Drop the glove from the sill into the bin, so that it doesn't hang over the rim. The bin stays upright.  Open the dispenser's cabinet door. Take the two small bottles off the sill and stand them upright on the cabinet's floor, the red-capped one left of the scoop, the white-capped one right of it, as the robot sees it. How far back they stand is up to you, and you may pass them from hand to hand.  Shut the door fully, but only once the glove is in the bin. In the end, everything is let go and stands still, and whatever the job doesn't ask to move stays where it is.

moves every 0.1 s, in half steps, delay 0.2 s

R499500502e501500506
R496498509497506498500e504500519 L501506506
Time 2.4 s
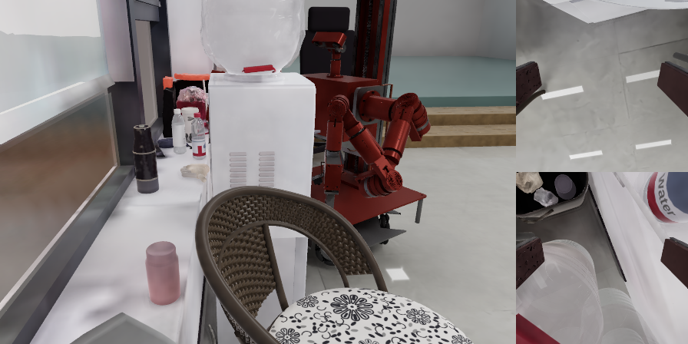C520 R454629698483597483406489531094e454607749 L553627517499600501514499599094e595602516

R495498518493514496500e509500537 L501506506
R491496528489520495500e512498557 L499504504
R488492535486524493500e518496573 L499504504
R487488544484530492500e524490586 L501504506
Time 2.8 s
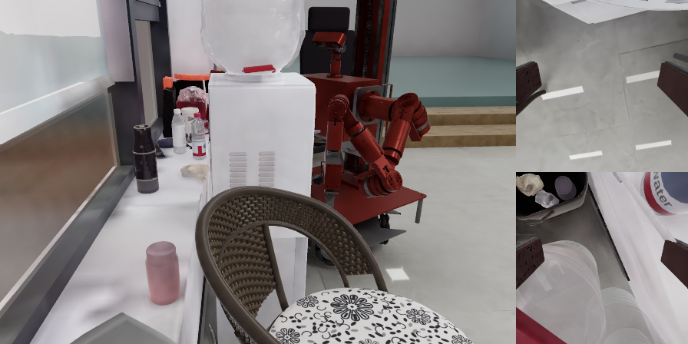C520 R454628701485597480408494539094e456606756 L552627517499600501514499599094e594602516

R485480550483534493500e532482596 L501502503
R485470558480536494500e539472603
R485458562479540495500e549462610
R487448561481542497500e556448610
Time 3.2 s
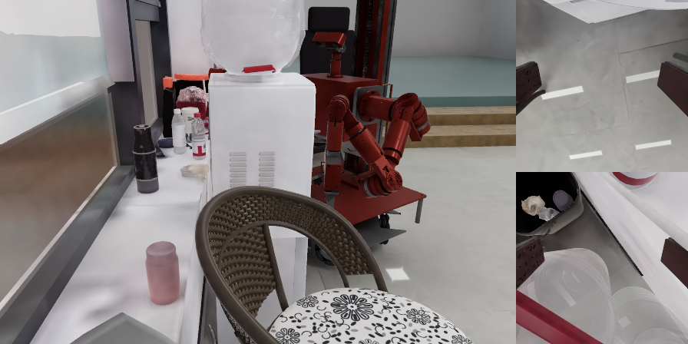C520 R451624711485594470420506559094e462602775 L553628517499600501514499599094e595602516

R488434564479542498500e565434611
R493420560479540503500e575424604
R498408557481540504500e580408595
R505396547482538505500e584394583
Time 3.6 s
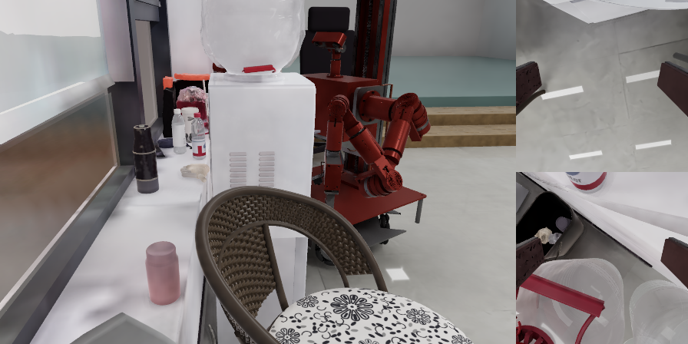C520 R449610724476589461442519579094e471592793 L553628517499600501514499599094e595602516

R509378533477538509500e596386569
R519378511483530510500e631340581
R525372485485522514500e730264646
R542360470489528509500e790212667
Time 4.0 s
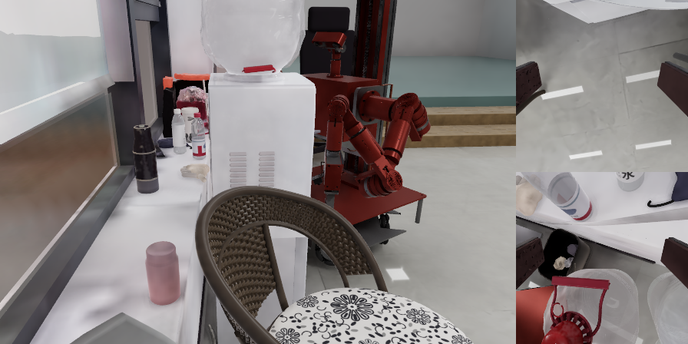C520 R451589729463581455459530586094e479576801 L553628517499600501514499599094e595602516

R550336440498526513500e746174589
R558350399501514513500e659212494
R559408405498506506500e581332451
R559438412e561378445
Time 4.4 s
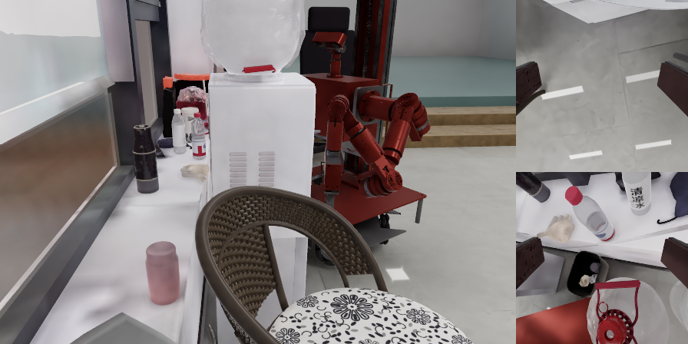C520 R461562720451574454472536589094e508542812 L553628517499600501514499599094e595602516

R560456408499502502500e554392438
R562472404e545406434
R560486411501498498500e539420432
R557498420502496494500e532434435
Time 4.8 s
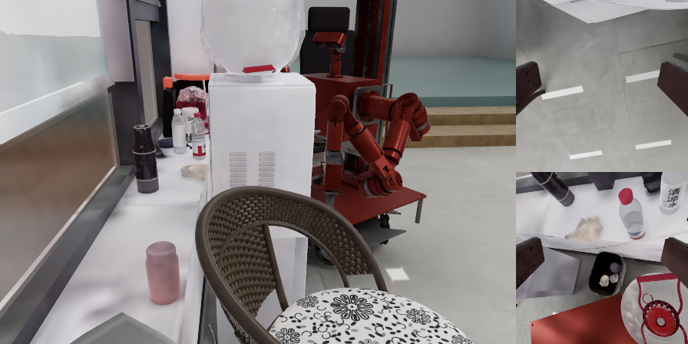C520 R474552700450573453474539588094e521515800 L553628517499600501514499599094e595602516

R550506430e525448442
R541510443502498497500e519458450
R529510461e513472463
R517506478501500498500e507484478
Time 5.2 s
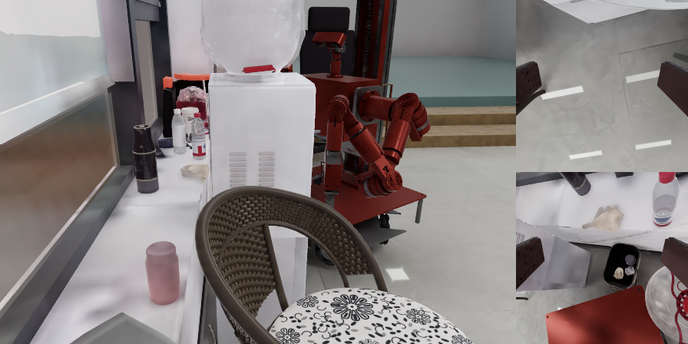C520 R485552685454575452473540588094e527504789 L553628517499600501514499599094e595602516

R508504491e504492491
hold
hold
hold
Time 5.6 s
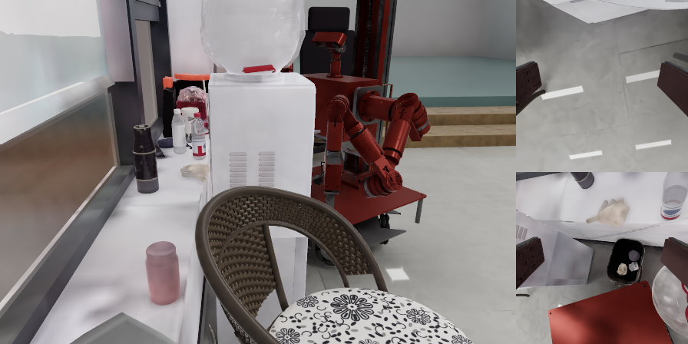C520 R487553683454575453474539588094e527501785 L553628517499600501514499599094e595603516

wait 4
R490508491506490499500 L505516486498496503500
R482518480508482498500 L509532472497492508500
R476528472510474500500 L514560451495484514500e587528479
R470532465514468500500 L519582433493478517500e610542483
R471532468513472499500e420492468 L527598421492474519500
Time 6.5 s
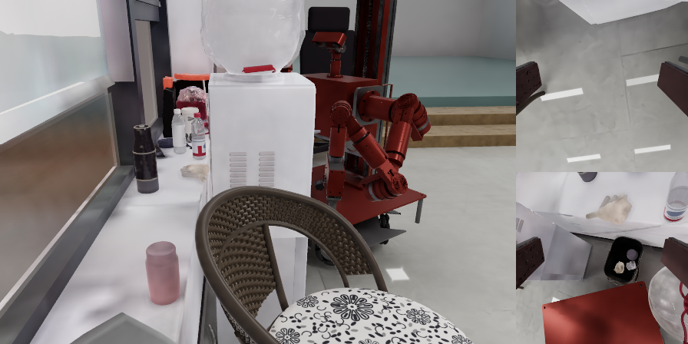C520 R484556679460578452463534586094e520499782 L553635512493600499508501600094e605608515

R474530470510474500500e428498471 L524608415490472525500
R476528472509476501500 L521614415489470531500
R476528474509478501500 L518616423489470531500
R475530473511474502500 L507604437485474536500
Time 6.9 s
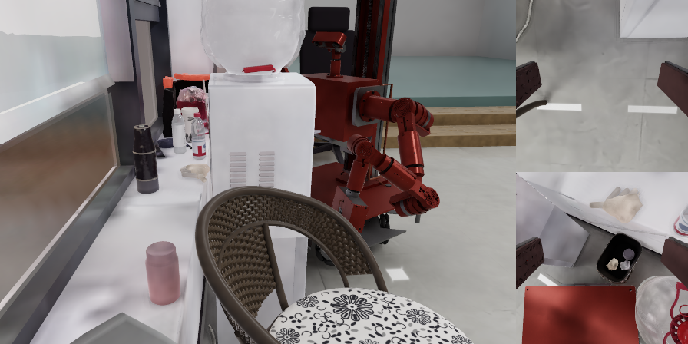C520 R478563672470582452445526579094e505498776 L557657494474596489487508599094e628620520

R474534470511472502500 L498592450483478539500
R476534472509474501500 L490572476480482540500
R474532470508476503500 L483554493478486540500e539564635
R476532472508476503500 L478530514478492543500e534550639
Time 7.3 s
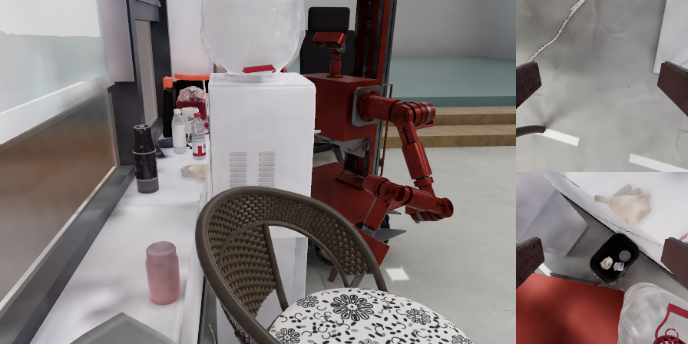C520 R472569666478585453430520568094e494499769 L557675481452582469466515593094e646634540

R478530475506476502500 L482512527478496540500
R476532474505476503500 L487498537477500538500
R475532473505476503500 L493486543480502537500
R477532473505478503500 L498478549481504535500
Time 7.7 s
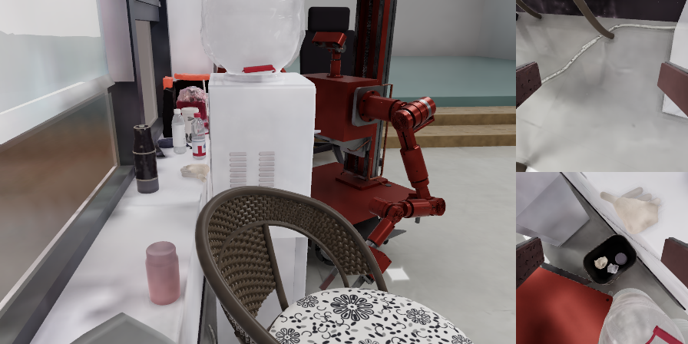C520 R467576660484587453418515555094e484501763 L551678487430556456460519589094e655642565

R479532474505478503500 L500470558481504535500
R481530478505478503500 L502462569484508535500
R480528479503482502500 L504454575485510536500
R480532477502480504500 L505444593486512534500
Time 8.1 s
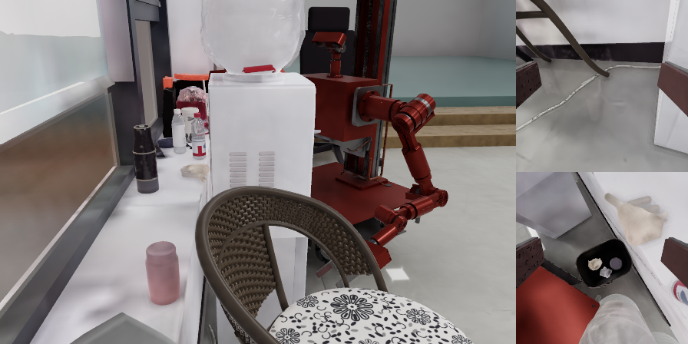C520 R462582655490588454409511540094e475505757 L550670499416528453458521588094e666640579

R477536473502476504500 L506436605489514534500
R480532477502478504500 L504436619493514532500
R483528482502482504500 L500440625495512525500
R481530478501482503500 L489452628500506517500
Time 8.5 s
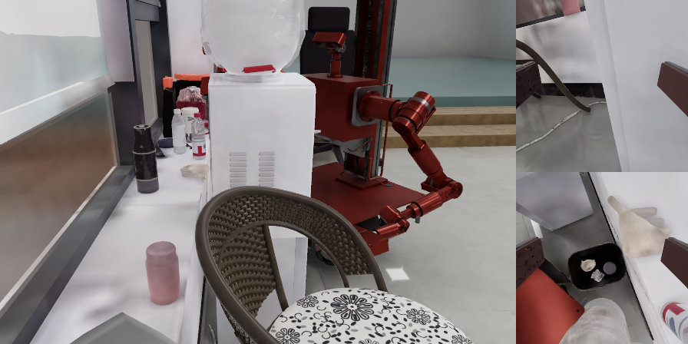C520 R457589650495589454404508525094e468510751 L551657521408502461462518591094e677634585

R478534475501480503500 L480462634504502512500
R480534477501480503500 L469476631508494506500
R483532479501482503500 L461490628510488500500e450474657
R474548468498472506500 L455500624512484496500e431460659
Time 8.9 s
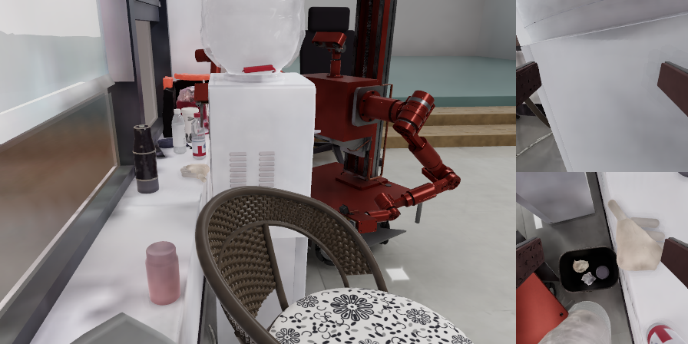C520 R453595645499589454401505511094e461517746 L547649550408494462462513592094e676629603

R464562456497464508500 L452506617513482495500
R464570454496464507500 L459510593512484496500
R464570456496464507500 L468512568511486495500
R475552469496474502500 L471512557509486494500
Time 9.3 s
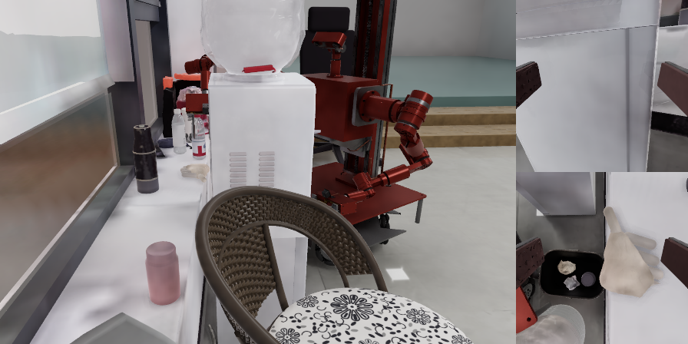C520 R446607636506587452401499486094e454527739 L537650575413500451451506587094e664623629

R485538480497484501500 L471514557512486496500
R492520490499492502500 L466516564512484496500
R498504496 L460518574513482495500
L465518566512486493500e443552464
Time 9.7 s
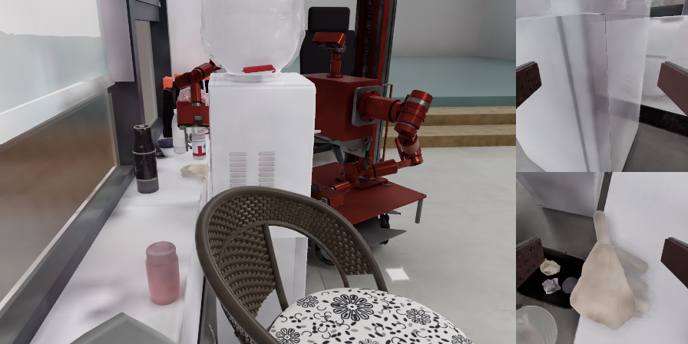C520 R441615631510586451404495472094e450536733 L531653587419507442442503581094e656624632

L476510542507490497500e444544465
L488506521503496499500
L495500504
hold
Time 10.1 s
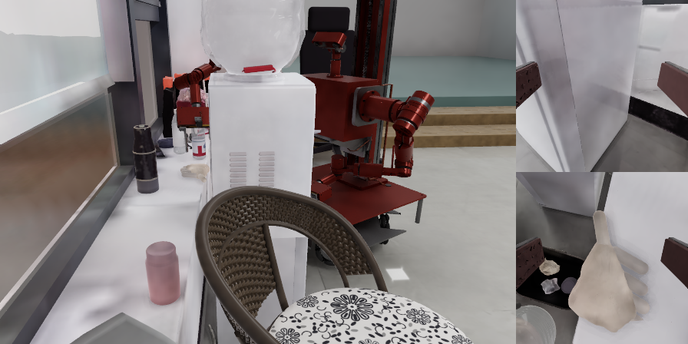C520 R441615631510586451404496472094e450537733 L525655597424513436435500576094e648632627

hold
R504516491500500500460 L486506488
R506532480500500500460 L474510478
R510548468500500500471 L466512472
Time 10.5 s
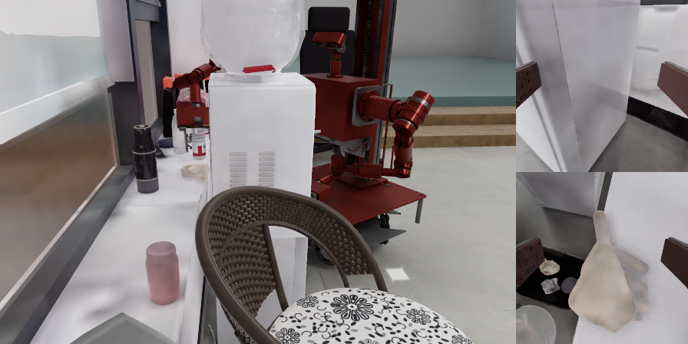C520 R442616630511586451404496471078e449538731 L525656596424513436435500576094e645633626

R512558460500500500490 L462514470e464526468
R512556465500500500495 L476508474
R510548471 L492502480
R508544474 L501500484
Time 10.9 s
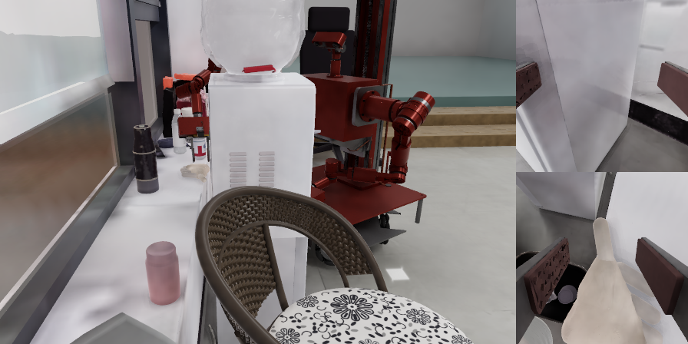C520 R444626623511586451404495471051e449543724 L518658590425513436435500576094e641637621

R507544476 L507500486e503516471
R504536483 L516502494e510516471
R502530489 L523500501
R503524492 L533500501
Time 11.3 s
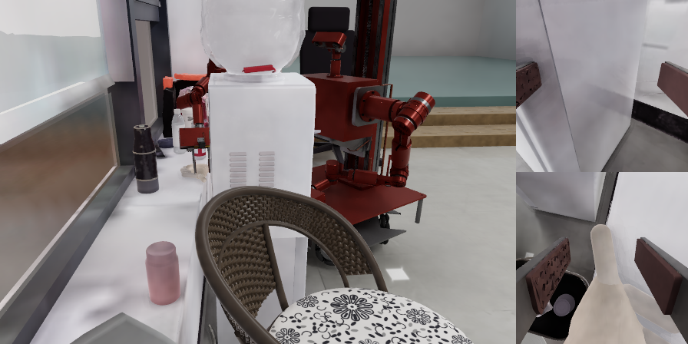C520 R445635618511586451404496472051e448548719 L519659589424513437436501577094e642639618

R503522495 L540502501
R501514498500500500460 L543500500502502501500
R500504500500500500460 L544500499
R500500500500500500466 L548502496
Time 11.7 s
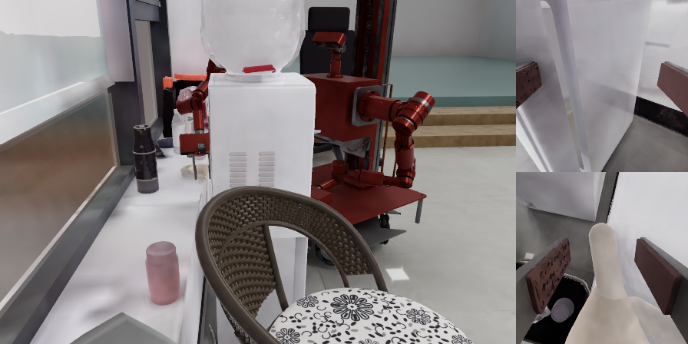C520 R445640617511586451404496472035e448550717 L527659590423513437437501578094e649638615

R500500500500500500481 L549502495500502500500
R498500499500500500482 L548502494
R500500500500500500482 L544500491e550476508
R502480501 L544500491e550472512
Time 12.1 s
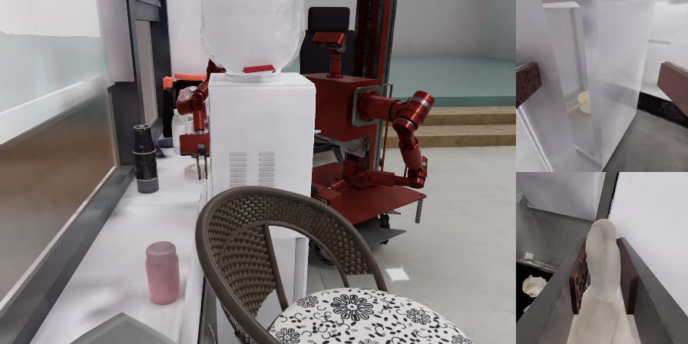C520 R445640617510586451404496472019e448550717 L537659589422513439438501579094e659637613

R501460498501504498490 L546502490501502498500
R506436499503516499490 L537502491
R507418500504526501490 L532502492e531480504
R510416500504532501490 L527500492e528478512
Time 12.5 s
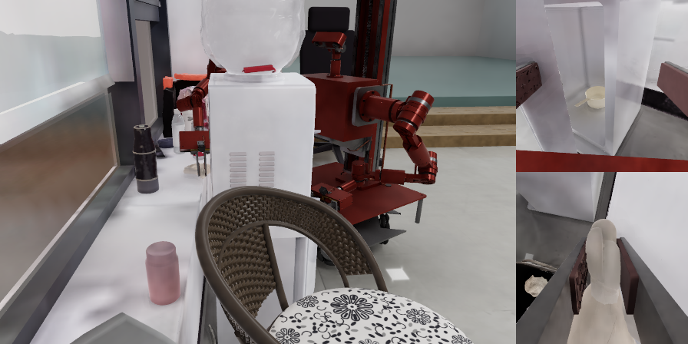C520 R445633617508587452403497478019e450544717 L546659587421513440439501579094e668633613

R514416500504536498490 L526502491
R516420498504538498490 L523500491
R516422498504542501490 L524500492500502500500
R516434501503538499490 L513500495e517482511
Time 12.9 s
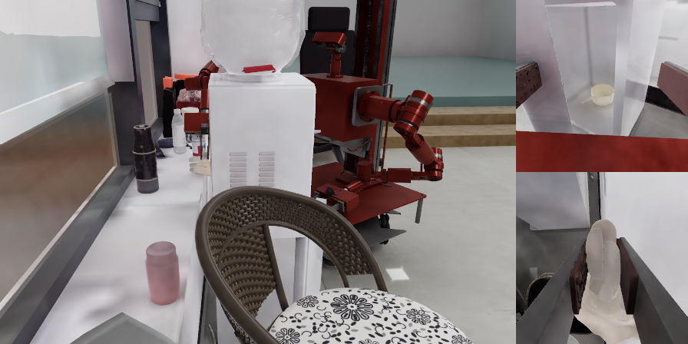C520 R448614616497588453400499506019e457528716 L551659586421514440439501579094e673629613

R513444502503532499490 L504500498e506482523
R513448502501532498490
R513452502500532500490
R512458501500526500490
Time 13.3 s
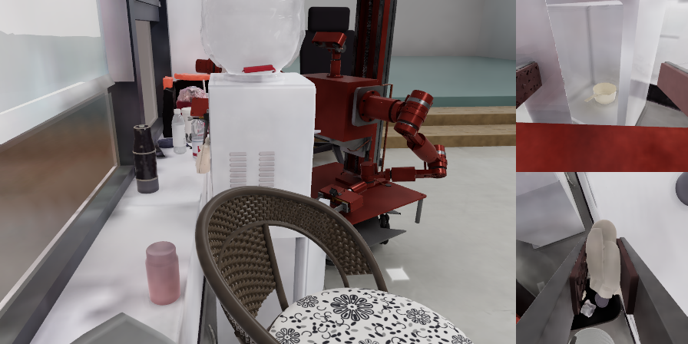C520 R452601617486589457406501533019e467514714 L553659585421514440440501580094e676627613

R510466500500520500490
R504482501500510500490 Le499492512
R500496500 Le499492512
hold
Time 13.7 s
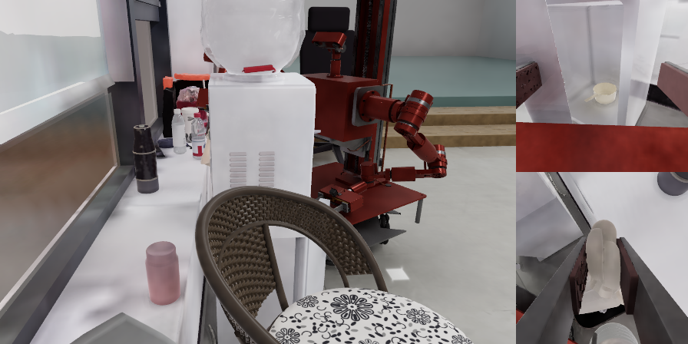C520 R454595617480589460411501547019e474508712 L553659585421514440440501580094e676627614

hold
hold
hold
hold
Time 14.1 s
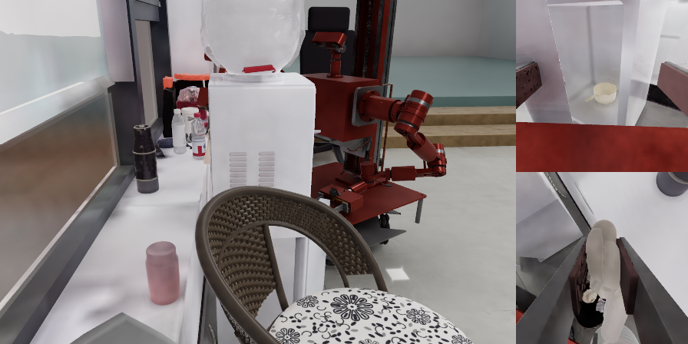C520 R454595617480589460411501546019e474508712 L553659585421514440440501580094e676626615

hold
hold
hold
hold
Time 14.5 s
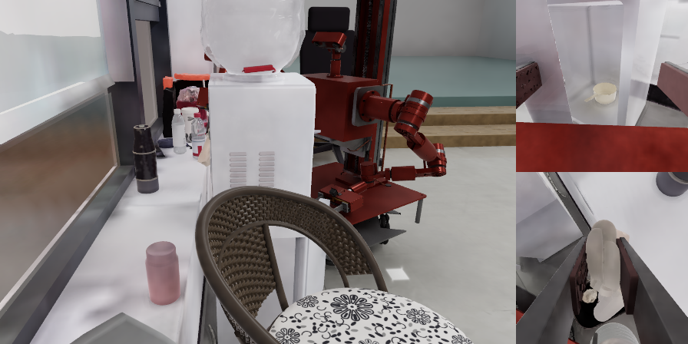C520 R454595617480589460411501546019e474508712 L553659585421514440440501580094e676626615

hold
hold
hold
hold
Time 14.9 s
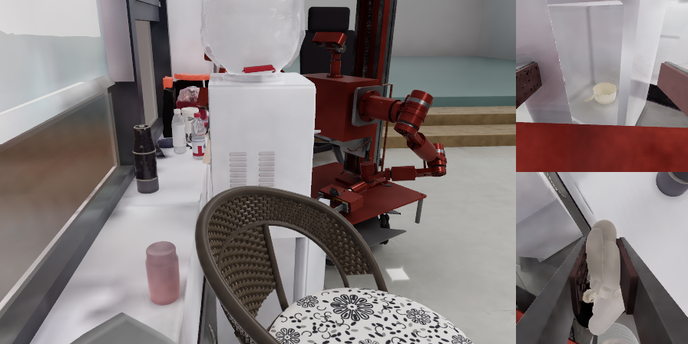C520 R454595617480589460411501546019e474508712 L553659585421514440440501580094e676626615

hold
hold
hold
hold
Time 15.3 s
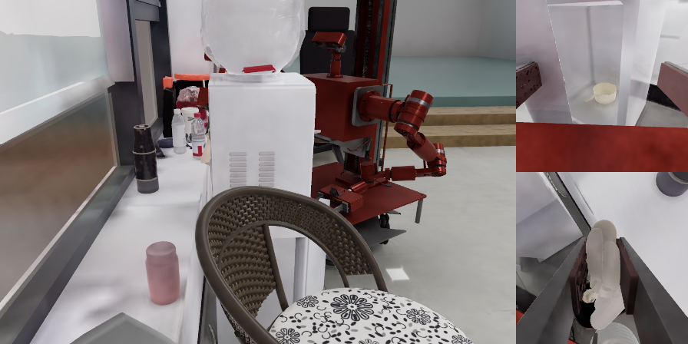C520 R454595617480589460411501546019e474508712 L553659585421514440440501580094e676626615

hold
hold
hold
hold
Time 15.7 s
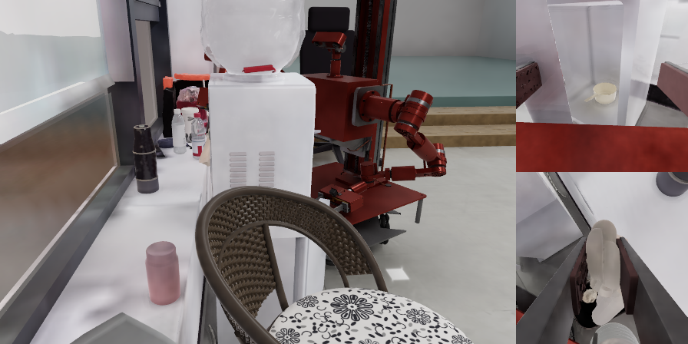C520 R454595617480589460411501546019e474508712 L553659585421514440440501580094e676626615

hold
hold
hold
hold
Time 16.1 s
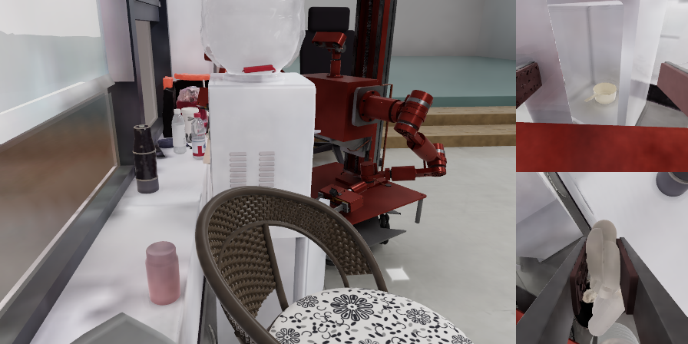C520 R454595617480589460411501546019e474508712 L553659585421514440440501580094e676626615

hold
hold
hold
hold
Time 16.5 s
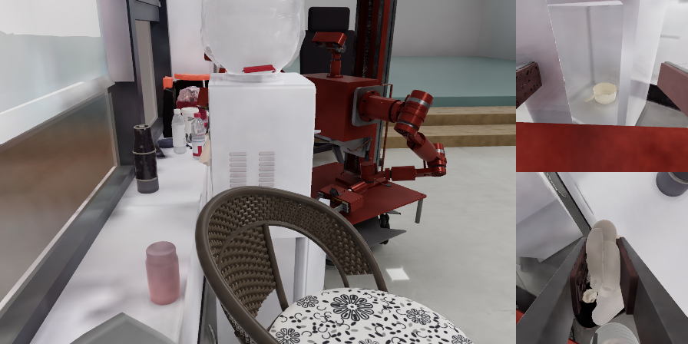C520 R454595617480589460411501546019e474508712 L553659585421514440440501580094e676626615

hold
hold
hold
hold
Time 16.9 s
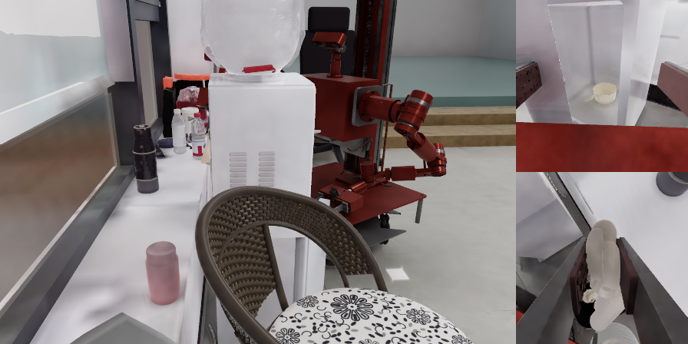C520 R454595617480589460411501546019e476507712 L553659585421514440440501580094e676626615

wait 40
R515506513500508500490 L506498516
R528512526500516500490 L510494531
R545520545500524500490 L491484535500504500464
R559528559500534500490 L470474538499506502464
R559538559501536503490 L454466532499506502479e478488540
R557548558501536503490 L442462526500508500495e473486547
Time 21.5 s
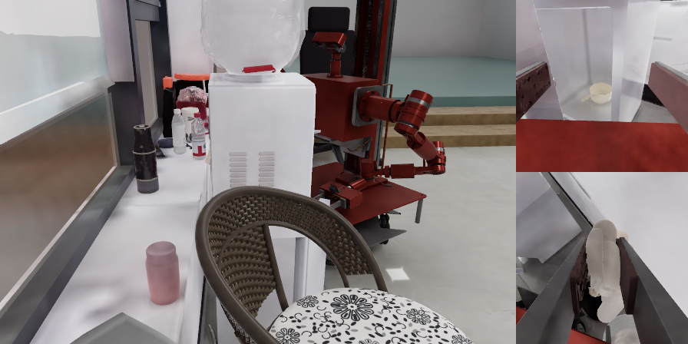C520 R464600627474590465423502563019e484501712 L552655591420513441441501581062e675625619

R548558550502536501490 L439464526500508500500
R544564542502534501490 L441460523501508503500
R535576534502534501490 L441462523501508503500
R527584528502532501490e542528427 L438462523500508500500
